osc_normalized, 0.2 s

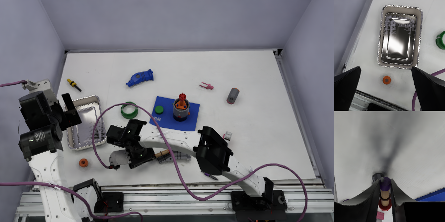R 159 105 45, -5 -1 -100, 92 38 -5, 18. L 224 396 258, 71 29 -64, 38 -92 0, 86. Camera -155 47 969, 50 -1 -87, -1 -100 1

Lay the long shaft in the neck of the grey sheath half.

[0.004, -0.008, -0.038, -0.004, 0.003, 0.001, 1.00, -0.006, -0.006, -0.012, -0.009, 0.008, -0.003, -0.99]
